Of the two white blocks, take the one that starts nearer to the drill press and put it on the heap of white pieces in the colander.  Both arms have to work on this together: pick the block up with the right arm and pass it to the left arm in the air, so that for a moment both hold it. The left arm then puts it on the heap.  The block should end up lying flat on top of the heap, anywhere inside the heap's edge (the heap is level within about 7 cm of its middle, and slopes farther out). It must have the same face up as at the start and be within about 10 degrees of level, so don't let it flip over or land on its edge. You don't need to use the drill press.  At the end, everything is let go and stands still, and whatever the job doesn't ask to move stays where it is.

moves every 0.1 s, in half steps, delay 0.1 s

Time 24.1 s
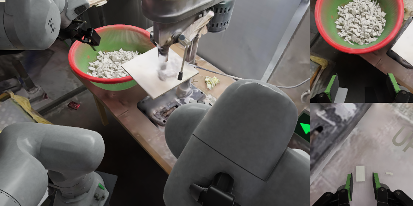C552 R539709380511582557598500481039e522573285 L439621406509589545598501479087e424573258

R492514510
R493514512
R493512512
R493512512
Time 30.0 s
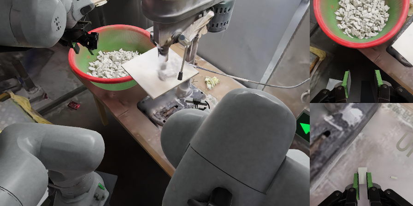C552 R534706381512580559599498483016e523573279 L440624404503593536599501489039e426571260

R452462429493490507490 L496508498477476501500
R447456425493490507490 L498508494476474499500
R459468433492492505490 L501504494480478499500
R457470430492490505490 L506504494480478499500
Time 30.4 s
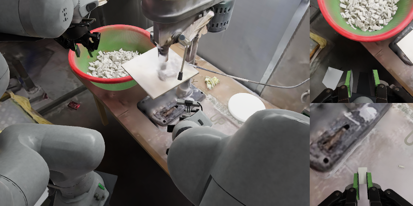C552 R526700375509579560599498488016e528569268 L440626403499596528600502498039e429567264

R458468432491486504490 L507506493479476497500
R454460432491484504490 L510508489476474496500
R467472441491488504490 L507504493481480496500
R464474440489486505490 L510504494480478494500
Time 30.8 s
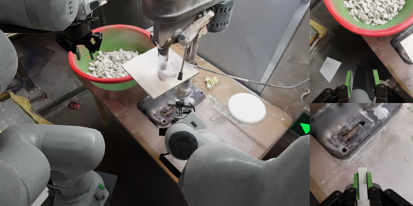C552 R517691368504579561600499496016e538565256 L440628401496598518600502509039e431563269

R463472443491484504490 L511506491478476492500
R456464443489480502490 L511508488476474492500
R469478451489484502490 L512504492480480494500
R465476453489482502490 L512504492480478494500
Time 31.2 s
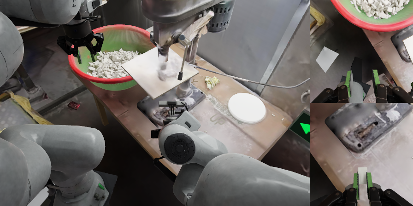C552 R509685363498579561600499504016e547562250 L441630399497599510598502518039e433560273

R461472458488480500490 L515504490478476492500
R455462460488478500490 L516506487477474491500
R464476466488482500490 L513504491480480491500
R460474471488480500490 L515504490480478491500
